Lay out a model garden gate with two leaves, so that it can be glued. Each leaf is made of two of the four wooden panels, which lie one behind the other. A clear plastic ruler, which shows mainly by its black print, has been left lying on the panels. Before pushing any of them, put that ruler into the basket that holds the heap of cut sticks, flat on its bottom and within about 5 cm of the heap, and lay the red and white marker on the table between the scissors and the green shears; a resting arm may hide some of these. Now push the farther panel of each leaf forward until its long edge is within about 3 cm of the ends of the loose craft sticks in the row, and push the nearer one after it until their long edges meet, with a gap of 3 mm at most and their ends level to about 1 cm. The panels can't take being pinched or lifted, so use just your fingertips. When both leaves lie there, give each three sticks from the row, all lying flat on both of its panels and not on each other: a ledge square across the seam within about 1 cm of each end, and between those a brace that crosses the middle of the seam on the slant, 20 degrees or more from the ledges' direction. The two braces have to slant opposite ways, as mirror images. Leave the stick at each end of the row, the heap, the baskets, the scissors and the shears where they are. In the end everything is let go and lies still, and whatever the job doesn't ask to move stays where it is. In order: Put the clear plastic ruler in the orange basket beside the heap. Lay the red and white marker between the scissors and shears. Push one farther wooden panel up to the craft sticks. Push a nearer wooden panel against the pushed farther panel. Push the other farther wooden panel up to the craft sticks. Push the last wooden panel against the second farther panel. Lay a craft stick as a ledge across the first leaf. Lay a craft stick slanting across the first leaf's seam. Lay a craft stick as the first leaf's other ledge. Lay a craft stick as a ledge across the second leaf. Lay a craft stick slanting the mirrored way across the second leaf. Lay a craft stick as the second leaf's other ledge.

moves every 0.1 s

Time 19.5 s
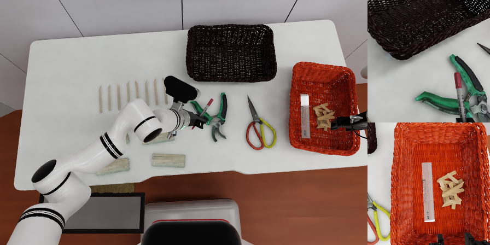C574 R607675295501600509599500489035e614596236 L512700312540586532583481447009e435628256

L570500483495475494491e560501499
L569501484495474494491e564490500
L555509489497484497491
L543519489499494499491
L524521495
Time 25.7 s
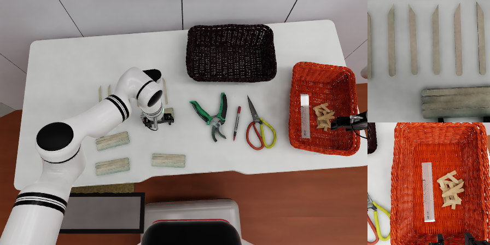C574 R607675295501600509599500489035e614596236 L475710310500600505599499513061e441607270

L502477490
L501481471499504501500
L501490454499507501500
L504498440497509501500
L504499439498509501500
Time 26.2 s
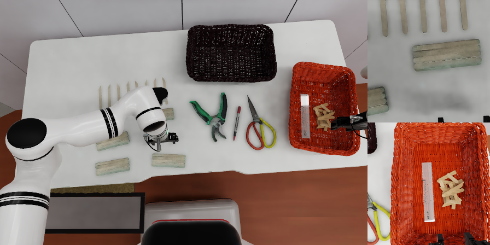C574 R607675295501600509599500489035e614596236 L479705290500600503600500506061e433604270

L505500441498509500500
L505500444498509500500
L502500460498506500500
L503500471499505500500
L500501488
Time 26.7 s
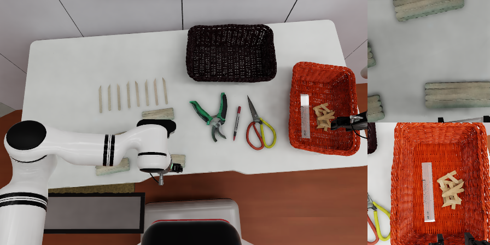C574 R607675295501600509599500489035e614596236 L482704270500600500600500496061e431605270

L500501495
hold
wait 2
L499509500
L499518500
L501518498
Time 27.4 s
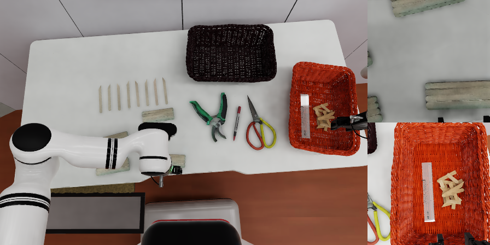C574 R607675295501600509599500489035e614596236 L481708269500600501600500495061e432607269

L502513498
L502506505499498500500
L503502511499496500500
L505500514500488500500
L507500514500482500500
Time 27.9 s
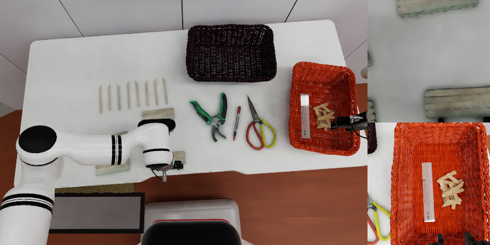C574 R607675295501600509599500489035e614596236 L482711273500600500600500507061e433609268

L505500517500479500500
L504500520500478500500
L499500524500481500500
L496500528500484500500
L492500530500492500500
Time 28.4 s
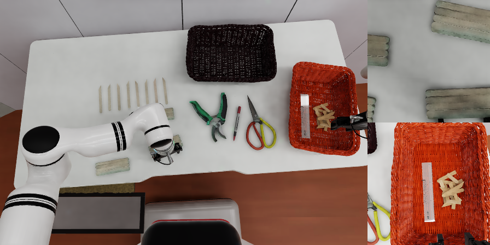C574 R607675295501600509599500489035e614596236 L481711284500600500593501537061e435610268

L490499530500500500500
L488499529500509500500
L486500529501515500500
L489500523501515500500
L492499518501514500500
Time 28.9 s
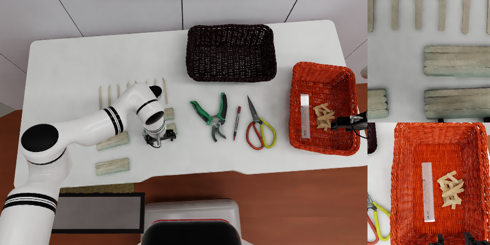C574 R607675295501600509599500489035e614596236 L475711296500600500599500516061e436608269

L495499515500507500500
L499499513
L501500507
L502500501
L502500499
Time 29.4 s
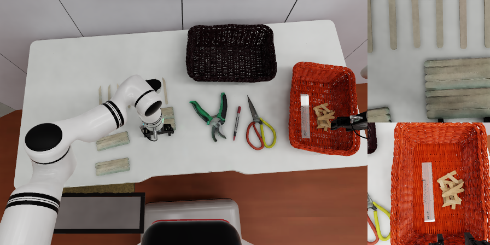C574 R607675295501600509599500489035e614596236 L474711301499600500599501513061e437608269

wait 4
L500488496
L499476492
L475480490501499500500
L452490488501496500500
L434498486500494501500
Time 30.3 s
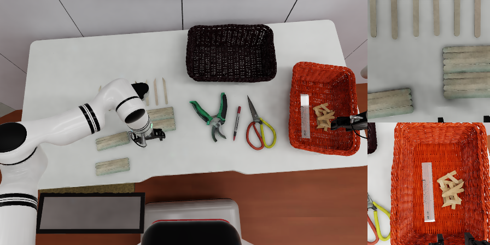C574 R607675295501600509599500489035e614596236 L468705295501600500599499515061e425604269

L432500485500494501500
L435500485501494501500
L439500486501494501500
L454500489500495500500
L466501492500496500500
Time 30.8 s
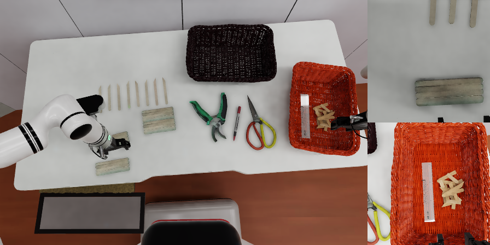C574 R607675295501600509599500489035e614596236 L438705286500600500597500524061e401600257

L485500496
L494500499
hold
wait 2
L499509501
L499518501
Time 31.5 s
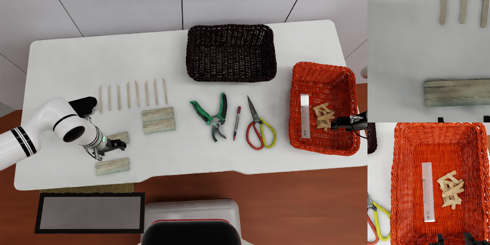C574 R607675295501600509599500489035e614596236 L436707286500600501597500525061e399600255

L499518499
L501513498
L498507505500501500500
L496503511500502501500
L495501520500505501500
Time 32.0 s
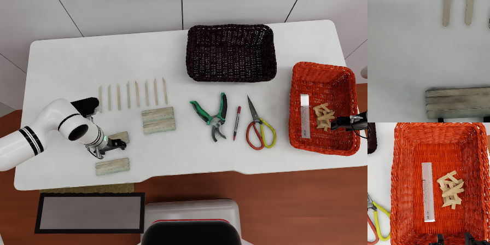C574 R607675295501600509599500489035e614596236 L434711289500600500598500522061e402603256

L496500524500509500500
L495500527500507500500
L496500527500505500500
L498500524
L500500519
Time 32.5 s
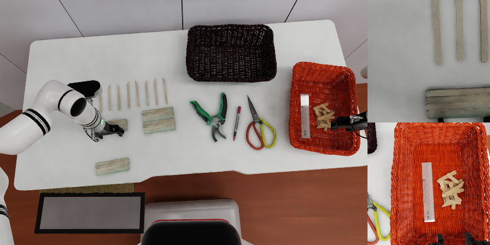C574 R607675295501600509599500489035e614596236 L432711302500600501599500512061e408604260

L500500513
L501500510
L501500505
hold
hold
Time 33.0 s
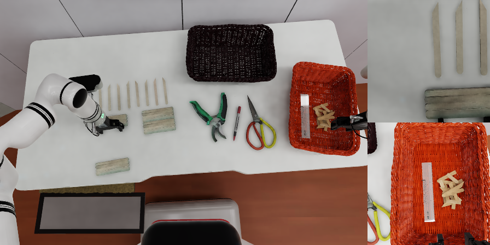C574 R607675295501600509599500489035e614596236 L432711305500600501599500512061e410605262

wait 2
L500489495
L500478490
L500481471500499500500
L499490453
L500498439499500501500
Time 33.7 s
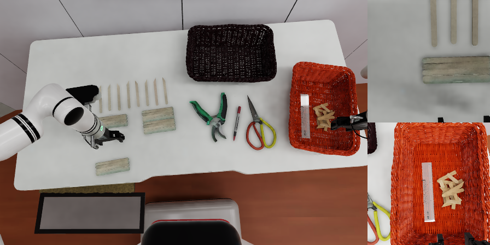C574 R607675295501600509599500489035e614596236 L434705291500600500599500514061e401599257

L500499438500499501500
L502500441
L501500445500500500500
L501500460
L501500471
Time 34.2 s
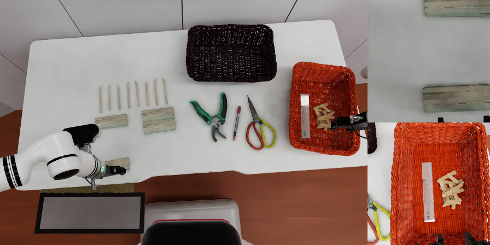C574 R607675295501600509599500489035e614596236 L437705266500600500599500516061e393598249

L499500487
L499500494
L498500500
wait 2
L498509500
L499518499499499500500
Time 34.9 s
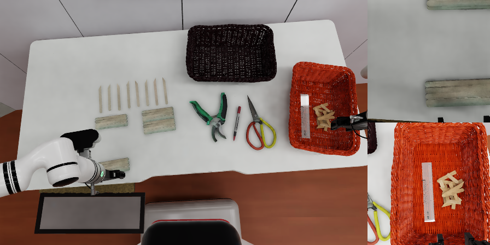C574 R607675295501600509599500489035e614596236 L436707264499600500599501516061e392599248

L501518498
L502513499
L500506508500501499500
L499502516500502499500
L498500526501504500500
